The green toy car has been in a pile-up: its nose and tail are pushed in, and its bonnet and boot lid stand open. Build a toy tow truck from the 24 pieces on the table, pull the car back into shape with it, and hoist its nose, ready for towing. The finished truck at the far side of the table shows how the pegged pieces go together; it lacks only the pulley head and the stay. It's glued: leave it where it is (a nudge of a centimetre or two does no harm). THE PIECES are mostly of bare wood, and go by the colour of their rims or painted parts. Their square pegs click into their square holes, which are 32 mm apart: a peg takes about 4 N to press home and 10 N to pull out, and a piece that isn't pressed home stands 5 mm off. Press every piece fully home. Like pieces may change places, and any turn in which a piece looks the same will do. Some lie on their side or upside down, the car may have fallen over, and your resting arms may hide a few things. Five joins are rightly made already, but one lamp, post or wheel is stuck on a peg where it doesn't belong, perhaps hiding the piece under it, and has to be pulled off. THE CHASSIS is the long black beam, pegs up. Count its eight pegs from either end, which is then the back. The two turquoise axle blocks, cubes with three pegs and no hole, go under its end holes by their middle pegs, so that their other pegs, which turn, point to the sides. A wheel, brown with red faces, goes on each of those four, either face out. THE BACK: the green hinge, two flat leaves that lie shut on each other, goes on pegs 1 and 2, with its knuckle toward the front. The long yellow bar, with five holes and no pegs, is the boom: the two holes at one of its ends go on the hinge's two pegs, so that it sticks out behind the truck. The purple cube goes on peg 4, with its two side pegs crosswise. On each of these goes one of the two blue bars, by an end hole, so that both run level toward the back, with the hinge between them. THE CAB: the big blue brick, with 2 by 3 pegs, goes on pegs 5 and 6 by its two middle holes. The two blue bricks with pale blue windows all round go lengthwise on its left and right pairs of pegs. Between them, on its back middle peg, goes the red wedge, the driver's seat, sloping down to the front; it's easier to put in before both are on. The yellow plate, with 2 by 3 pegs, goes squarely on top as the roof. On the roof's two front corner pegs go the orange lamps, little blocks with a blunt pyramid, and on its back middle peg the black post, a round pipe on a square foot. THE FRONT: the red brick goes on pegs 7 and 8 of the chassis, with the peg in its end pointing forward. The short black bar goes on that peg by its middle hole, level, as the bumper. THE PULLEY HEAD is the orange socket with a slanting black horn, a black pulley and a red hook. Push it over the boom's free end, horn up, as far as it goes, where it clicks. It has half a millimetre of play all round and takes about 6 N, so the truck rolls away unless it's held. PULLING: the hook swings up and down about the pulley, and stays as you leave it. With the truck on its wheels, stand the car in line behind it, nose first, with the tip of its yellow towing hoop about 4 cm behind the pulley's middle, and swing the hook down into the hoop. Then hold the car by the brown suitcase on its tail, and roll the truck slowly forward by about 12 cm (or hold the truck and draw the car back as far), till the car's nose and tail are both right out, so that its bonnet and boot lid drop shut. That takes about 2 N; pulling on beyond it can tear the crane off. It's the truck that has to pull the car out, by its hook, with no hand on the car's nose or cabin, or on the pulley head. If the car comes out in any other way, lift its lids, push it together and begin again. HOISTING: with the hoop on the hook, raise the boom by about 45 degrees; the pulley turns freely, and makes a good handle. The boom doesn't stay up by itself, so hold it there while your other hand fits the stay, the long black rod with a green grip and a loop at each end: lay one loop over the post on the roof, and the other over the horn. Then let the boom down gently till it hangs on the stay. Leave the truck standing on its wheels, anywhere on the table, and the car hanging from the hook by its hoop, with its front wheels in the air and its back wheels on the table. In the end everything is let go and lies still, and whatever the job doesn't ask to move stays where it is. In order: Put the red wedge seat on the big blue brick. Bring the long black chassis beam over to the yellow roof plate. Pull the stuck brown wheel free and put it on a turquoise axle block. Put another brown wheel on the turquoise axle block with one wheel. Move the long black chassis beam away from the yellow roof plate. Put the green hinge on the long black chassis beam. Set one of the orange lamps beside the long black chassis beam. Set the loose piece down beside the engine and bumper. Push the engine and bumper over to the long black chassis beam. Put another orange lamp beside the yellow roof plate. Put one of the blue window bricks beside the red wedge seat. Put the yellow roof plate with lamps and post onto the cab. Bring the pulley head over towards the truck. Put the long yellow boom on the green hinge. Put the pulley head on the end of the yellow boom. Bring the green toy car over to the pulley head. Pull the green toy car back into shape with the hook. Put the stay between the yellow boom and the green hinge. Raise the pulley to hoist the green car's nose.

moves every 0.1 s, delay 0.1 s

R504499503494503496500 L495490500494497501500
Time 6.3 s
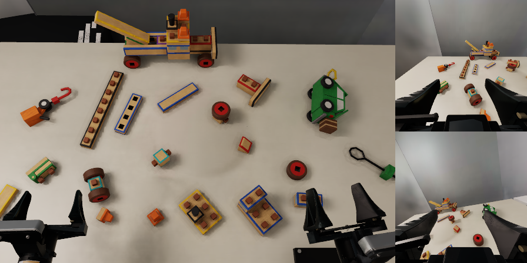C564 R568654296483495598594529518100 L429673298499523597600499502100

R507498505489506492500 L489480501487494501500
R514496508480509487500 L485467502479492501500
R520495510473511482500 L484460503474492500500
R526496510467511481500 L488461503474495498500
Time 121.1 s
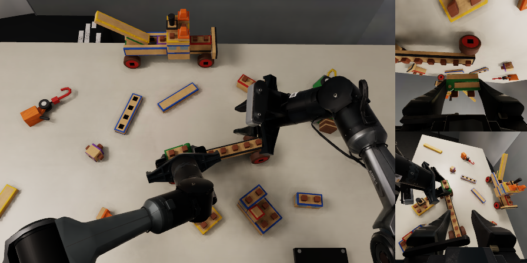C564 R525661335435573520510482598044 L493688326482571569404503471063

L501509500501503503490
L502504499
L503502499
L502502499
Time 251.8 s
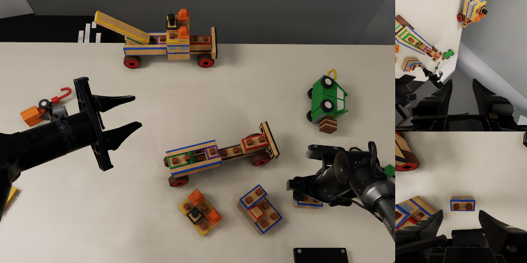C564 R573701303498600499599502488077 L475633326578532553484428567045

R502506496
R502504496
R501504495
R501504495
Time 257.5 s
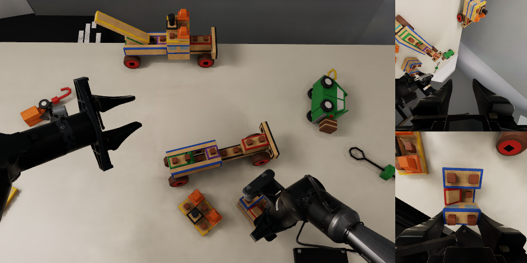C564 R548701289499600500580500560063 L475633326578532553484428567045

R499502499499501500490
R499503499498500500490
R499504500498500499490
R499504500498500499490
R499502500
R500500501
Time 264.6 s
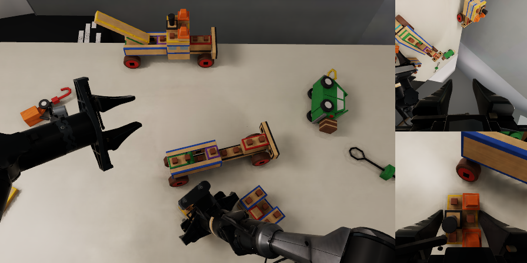C564 R503712297467588535576502564076 L475633326578532553484428567045

R500500500500500500474
R500500500500500500486
R500501500500500500488
R500500500500500500488
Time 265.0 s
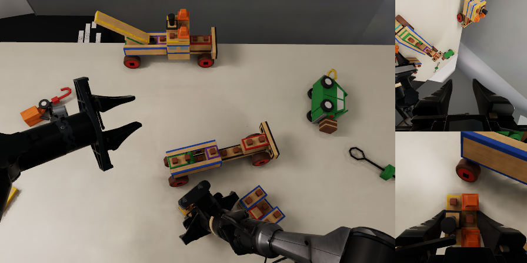C564 R503712298467588535576502565063 L475633326578532553484428567045

R500500500500500501488
hold
hold
hold
hold
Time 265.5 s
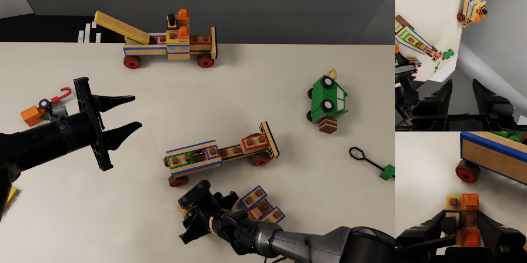C564 R503712298467587536576503564063 L475633326578532553484428567045

hold
R502501499
R502501499
R502501499
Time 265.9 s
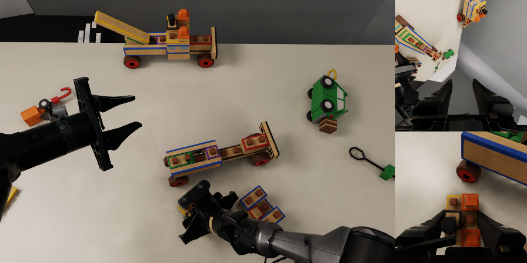C564 R503712298466587536576503565063 L475633326578532553484428567045

R502501499
R502501499
hold
hold
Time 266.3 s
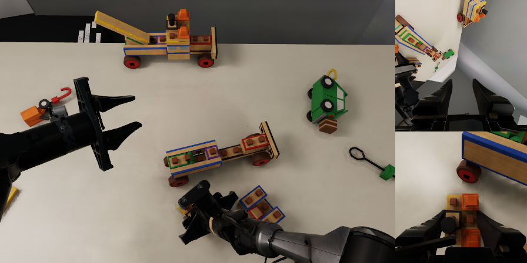C564 R503712298466587536576503565063 L475633326578532553484428567045

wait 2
R501495501
R500489503501501500490
R501480504502501500490
R501470506502502500490
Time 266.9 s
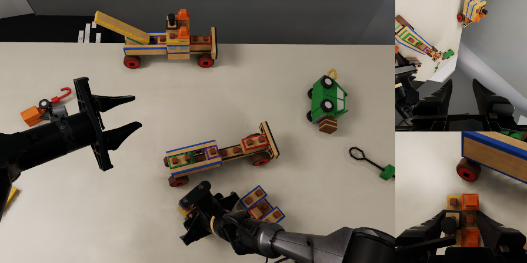C564 R504711297467588535576503565063 L475633326578532553484428567045

R508453510502503499490
R513439514502504499490
R533438512501504499490
R550445509499503499490
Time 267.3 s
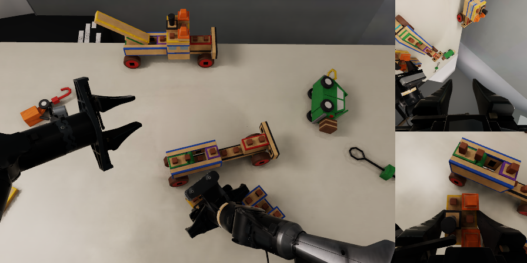C564 R510698300472588538579499561063 L475633326578532553484428567045

R561461502
R566476494498501501490
R558490488
R547496485500499503490
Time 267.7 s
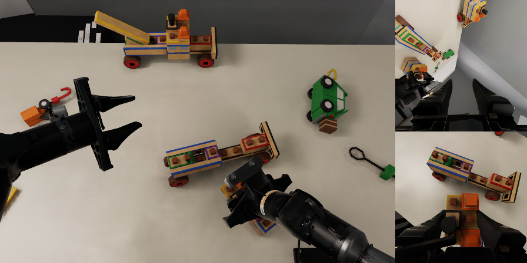C564 R531687301475589538582499557063 L475633326578532553484428567045

R525505490501498504490
R509513496502498503490
R499508502503498503490
R495499507504499503490
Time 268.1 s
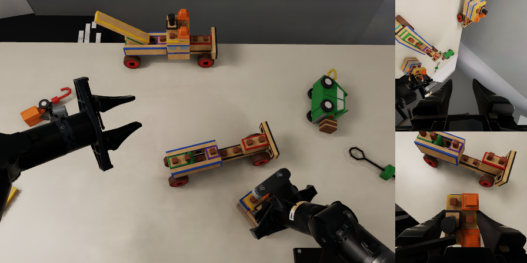C564 R542691296474590535582501558063 L475633326578532553484428567045

R494494508504499503490
R494493507503500503490
R494494506502500502490
R494494506502500502490
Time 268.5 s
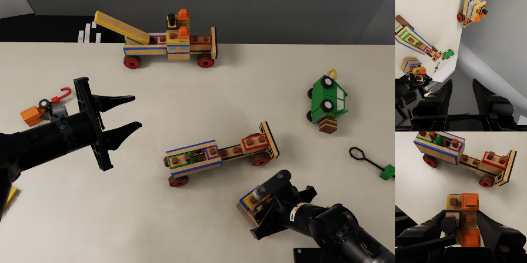C564 R542692296473589536582501558063 L475633326578532553484428567045

R495494505
R495494505
R496495504
R497497502
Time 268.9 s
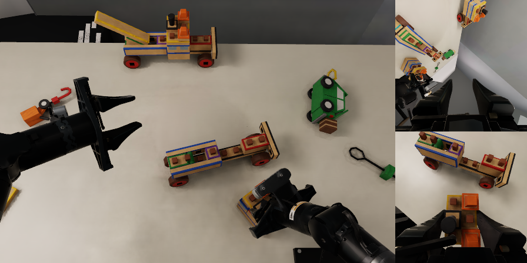C564 R541691297472588537582502557063 L475633326578532553484428567045

hold
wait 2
R500502500
R500505500501499500490
R499507500
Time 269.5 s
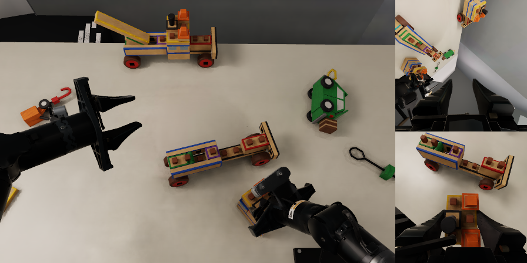C564 R541690298471588538582502558063 L475633326578532553484428567045

R500509499
R501509497
R502507496
R502506496
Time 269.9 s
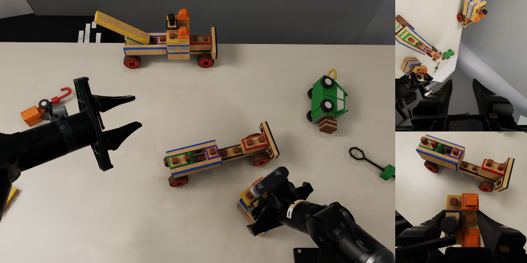C564 R540691299470587540581501558063 L475633326578532553484428567045

R502506496
R502506496
R503505496
R502504497
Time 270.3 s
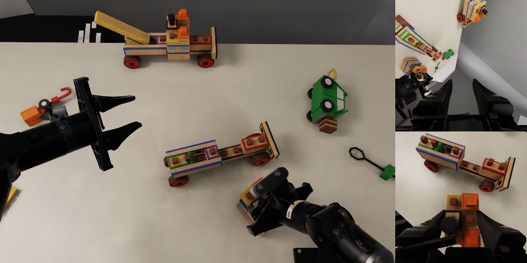C564 R540692299470587539581501558063 L475633326578532553484428567045

R501502498
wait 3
R501501499
hold
hold
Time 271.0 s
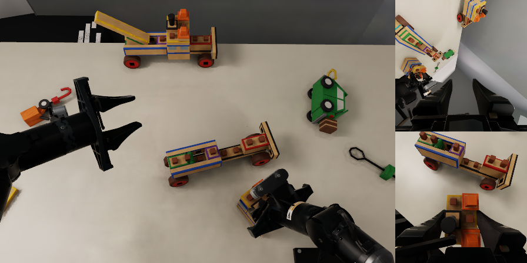C564 R541693298471588538581501558063 L475633326578532553484428567045

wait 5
R500501500
R500503500499500500490
R500504501
R500504501498500499490
